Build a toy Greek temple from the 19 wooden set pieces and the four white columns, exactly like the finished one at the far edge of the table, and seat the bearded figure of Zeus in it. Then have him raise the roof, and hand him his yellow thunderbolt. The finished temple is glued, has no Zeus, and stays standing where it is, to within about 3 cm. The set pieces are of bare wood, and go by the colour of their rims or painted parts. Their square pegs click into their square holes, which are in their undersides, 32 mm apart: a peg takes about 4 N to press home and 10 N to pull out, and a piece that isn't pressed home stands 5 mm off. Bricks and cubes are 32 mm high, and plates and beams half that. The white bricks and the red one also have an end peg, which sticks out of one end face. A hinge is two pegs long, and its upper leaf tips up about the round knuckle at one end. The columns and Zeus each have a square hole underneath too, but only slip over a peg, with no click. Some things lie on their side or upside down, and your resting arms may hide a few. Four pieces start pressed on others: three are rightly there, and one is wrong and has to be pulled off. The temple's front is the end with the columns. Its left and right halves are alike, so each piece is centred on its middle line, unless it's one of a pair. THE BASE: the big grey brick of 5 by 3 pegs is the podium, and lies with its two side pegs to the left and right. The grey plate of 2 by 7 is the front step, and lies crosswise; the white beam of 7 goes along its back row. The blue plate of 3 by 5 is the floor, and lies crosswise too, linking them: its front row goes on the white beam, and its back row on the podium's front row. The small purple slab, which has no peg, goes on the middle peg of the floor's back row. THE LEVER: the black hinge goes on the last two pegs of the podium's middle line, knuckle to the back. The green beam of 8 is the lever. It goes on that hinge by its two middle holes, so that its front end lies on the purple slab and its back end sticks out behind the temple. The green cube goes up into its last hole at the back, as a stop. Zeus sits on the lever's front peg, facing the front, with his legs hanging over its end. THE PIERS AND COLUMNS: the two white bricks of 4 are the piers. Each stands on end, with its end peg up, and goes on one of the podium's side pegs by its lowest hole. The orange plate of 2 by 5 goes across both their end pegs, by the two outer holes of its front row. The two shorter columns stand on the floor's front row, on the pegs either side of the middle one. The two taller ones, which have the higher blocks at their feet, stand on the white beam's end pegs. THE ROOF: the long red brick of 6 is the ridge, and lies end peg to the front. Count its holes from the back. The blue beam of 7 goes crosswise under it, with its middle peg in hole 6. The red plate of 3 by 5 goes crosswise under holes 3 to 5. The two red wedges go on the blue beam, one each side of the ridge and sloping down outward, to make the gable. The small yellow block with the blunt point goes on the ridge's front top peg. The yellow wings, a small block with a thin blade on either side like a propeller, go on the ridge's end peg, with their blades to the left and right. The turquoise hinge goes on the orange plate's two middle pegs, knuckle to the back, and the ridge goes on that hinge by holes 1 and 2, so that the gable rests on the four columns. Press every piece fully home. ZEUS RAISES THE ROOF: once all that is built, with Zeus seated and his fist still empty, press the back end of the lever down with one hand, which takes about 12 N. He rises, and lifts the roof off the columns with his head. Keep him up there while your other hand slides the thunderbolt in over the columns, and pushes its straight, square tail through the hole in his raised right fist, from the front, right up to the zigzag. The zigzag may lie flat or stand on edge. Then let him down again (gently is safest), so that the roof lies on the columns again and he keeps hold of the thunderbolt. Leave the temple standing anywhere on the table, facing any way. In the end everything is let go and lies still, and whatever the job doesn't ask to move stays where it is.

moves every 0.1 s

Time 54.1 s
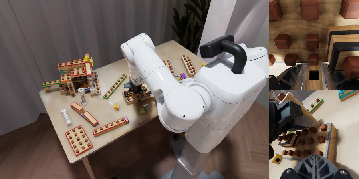C545 R522727468421549536561562550000e641654466 L499731484483587546406500465032e505608412

R508512498499501496500
R508512498498500497500
R508512498498500497500
R508512498499500497500
R508512498499501496500
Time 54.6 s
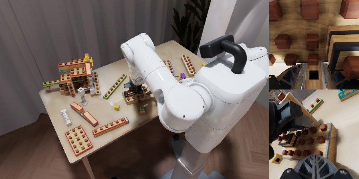C545 R522727468420549536561562550000e641654466 L499731484483587546406500465032e505608412

R508512498499501496500
R508512498498500497500
R508512498498500497500
R508512498499500496500
R508512498499501496500
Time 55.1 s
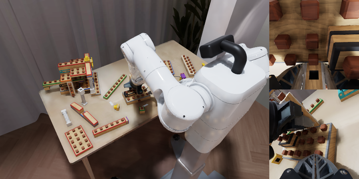C545 R522727468420549536561562550000e641654466 L499731484483587546406500465032e505608412

R508512498498501496500
R508512498498500497500
R508512498498500497500
R508512498499500496500
R508512498499501496500
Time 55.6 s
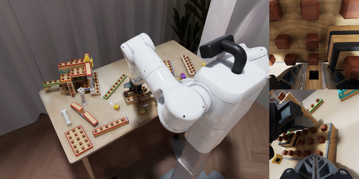C545 R522727468421549536561562550000e641654466 L499731484483587546406500465032e505608412

R508512498499501497500
R508512498498500497500
R508512498498500497500 L500499500500499500490
R508512498499500496500 L500499499
R508511498499501496500 L501501498
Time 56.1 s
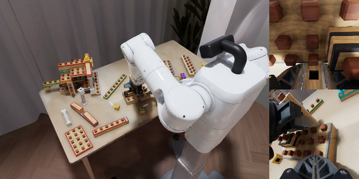C545 R522727468420549536560562550000e641654466 L500731484482587546406499465032e505608412

R508511499499501496500 L502502496499499499490
R507511500499501497500 L503503495
R507510500499501497500 L504503494
R508510501499501497500 L504504493
R507510502499501497500 L504505492
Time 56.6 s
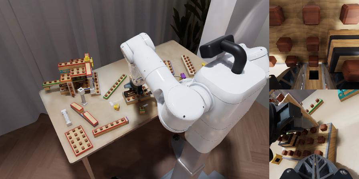C545 R522727468421549536561562550000e641654466 L500731483482587546407500464032e505607411

R507510502499501497500 L505506491497500499490
R507509503500501497500 L505507490497500499490
R500500500500500500500 L500500500500500500490
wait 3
R501486500 L500501499500500500514
R502471500499501498500 L500501499500500500513
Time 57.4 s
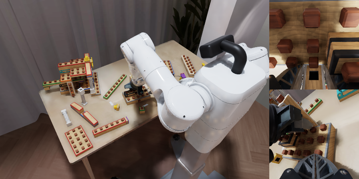C545 R523725468422551536563561549000e642653466 L500731482482587545407500464037e505607411

R499472501 L500501499500500500510
R507474498499501498500 L500499502
R521477494498503494500 L500499502
R522471492498503494500
R523479502497502494500 L501491499
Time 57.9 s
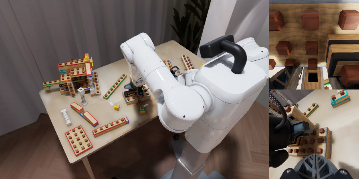C545 R532714465429560537570556544000e648645467 L500731482482587545407499464043e505607411

R526487515498502494500 L502483497
R528490523498504493500e526484491 L501478497
R523492527498504493500e520487492 L501477497
R519494531498504493500 L501475496
R519495535498504492500 L502475495
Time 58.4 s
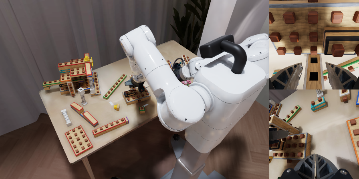C545 R544712475439571537579548537000e657638464 L501722480483587545407500464043e505598409

R511494525499503496500 L501483497
R510495526499503496500 L499483494499499499500
R514498529498503493500 L496477490499497499500
R516495540499505492500 L494471491500497499500
R509495527499503495500 L498481494e492487487
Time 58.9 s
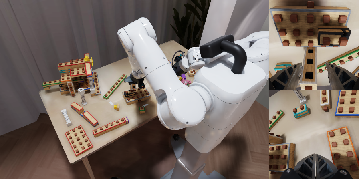C545 R552712489452580536587539530000e659634464 L500711475483588543408500462043e504588402

R508495527499503496500 L492484490499496499500e489488485
R513497530498504493500 L488482483498494498500
R515496538498505492500 L484478481499494498500
R507495525499503496500 L489485487499496499500
R507495527499503495500 L486489485498495498500
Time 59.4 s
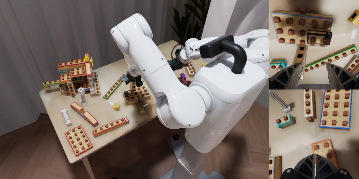C545 R559712502464587534593529524000e656633466 L495703467482590539411502455043e499581394

R509497530497503493500 L481489481498494497500
R510495539498504493500e487505506 L476486479498493497500
R507496526499503496500e491506504 L485491486498495498500
R504497525498503496500 L484492486499495499500
R505498531497503493500 L480492480498493498500
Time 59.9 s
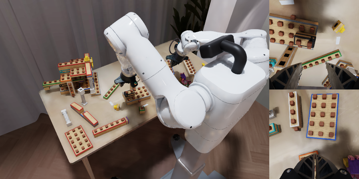C545 R564712515477592531597518518000e650634469 L487699458483593534416504446043e495577386

R505494540498504493500 L475490477497492497500e485495476
R503495528499503496500 L484493486498495498500e489499483
R498495527499503496500 L484494487499495498500
R494496532498503494500 L480492481498493498500
R492495539498504493500 L474491477497491497500
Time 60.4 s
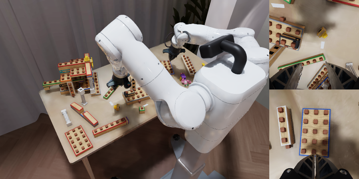C545 R563711531489595528599507513000e637635474 L477695448485595527423506436043e491575377

R496496526499504496500 L484494486498495498500
R497508519499503497500 L481493485499494499500
R498522520498502495500 L477491479498493498500
R496526520498503495500 L474491476497492497500
R500515512499503497500 L474491477498492497500e491501477
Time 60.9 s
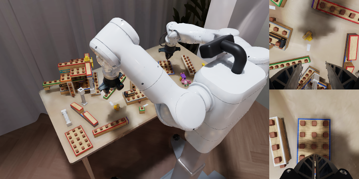C545 R561718541498597526600500509000e621637476 L468692437488597521431507428043e488574369

R502504504 L473490477498492498500e491501476
L475491479498493498500
L484493488499496499500
L486495490499496500500
L487495489499497499500
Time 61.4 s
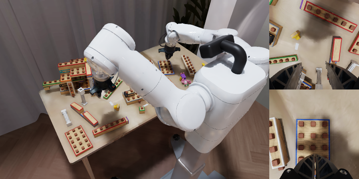C545 R562718541499597525600499508000e620637476 L460690430489598517437506422043e486574362

L486495489500497499500
L488495492500497500500
L491496494
L492496495500498500500
L492497495
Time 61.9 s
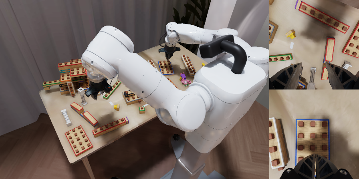C545 R562718541499597526600499508000e620637476 L455688425490598515440506420043e485574359

L492497495500498500500
L492497495
L493497496500498500500
L495497498
L497498500
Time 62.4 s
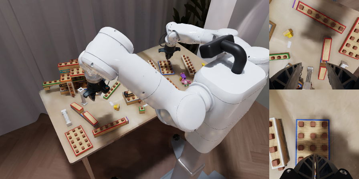C545 R562718542499597526600499508000e620637476 L453688423491599514442506419043e485574357

L498498500
L498499500
L498499500
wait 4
R500500500500500500540
R500500500500500500540
R500500500500500500540
R500500500500500500540
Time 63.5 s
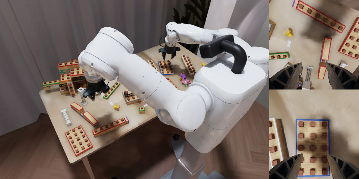C545 R562718542498597526600499508050e620637476 L453687423490598515442506419043e485574357

R500500500500500500540
R500500500500500500529
R500500500500500500513
hold
hold
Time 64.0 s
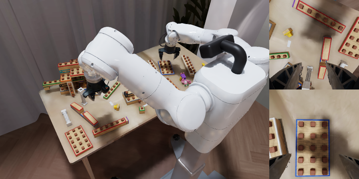C545 R562718542498597526600499508087e620637476 L453687423490598515442506418043e485574357

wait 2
R500512500
R499521499500500501500
R501521497
R502517499
R500515501
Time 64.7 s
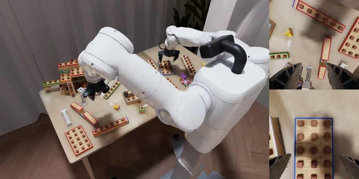C545 R561725542497597526600501508087e618640475 L453687423490598515442506418043e485574357

R501516500
R501510499
R502509499
R500509499
R501510499
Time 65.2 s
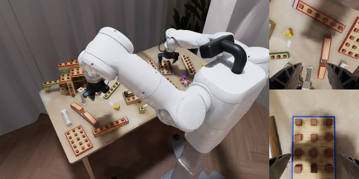C545 R561729543497597526600501508087e616641475 L453687423490598515442506418043e485574357

R501509499
R501510499
R500509499
R501506499
R501503499
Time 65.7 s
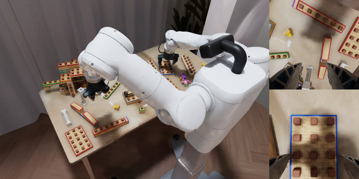C545 R561732543497597526600501508087e615643474 L453687423490598515442506418043e485574357

R501502499
R500502498
R500502498
R500502499
hold
hold
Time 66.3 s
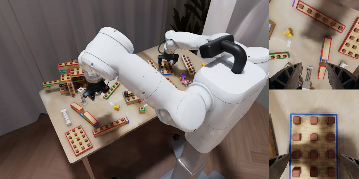C545 R561733543498597526600500508087e615643474 L453687423490598515442506418043e485574357

hold
hold
R500500500500500500460
R500500500500500500460
R500500500500500500460
R500500500500500500460
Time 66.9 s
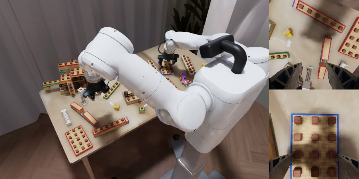C545 R561733543498597526600500508077e615642474 L453687423490598515442506418043e485574357

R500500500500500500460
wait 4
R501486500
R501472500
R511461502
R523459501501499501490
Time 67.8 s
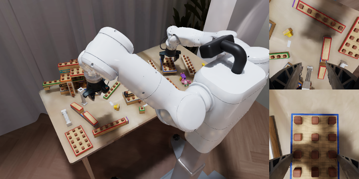C545 R564725542498597525600500508077e620639475 L453687423490598515442506418043e485574357

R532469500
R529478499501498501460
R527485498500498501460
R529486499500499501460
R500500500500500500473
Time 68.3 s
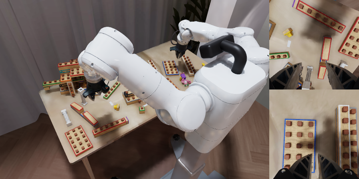C545 R580715542498597525600499510004e638634474 L453687423490598515442506418043e485574357

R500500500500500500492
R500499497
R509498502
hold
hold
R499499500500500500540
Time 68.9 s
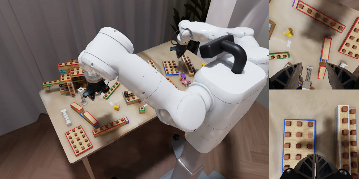C545 R581715541498597525599499510005e638634474 L453687423490598515442506418043e485574357

R499499500500500500540
R499499500500500500540
R500499500500500500540
R500499500500500500540
R500499500500500500528
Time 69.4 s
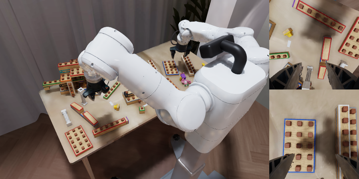C545 R580715541498597525599499510078e637634474 L453687423490598515442506418043e485574357

R500499500500500500513
hold
hold
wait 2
R489507499
R479514499501501501500
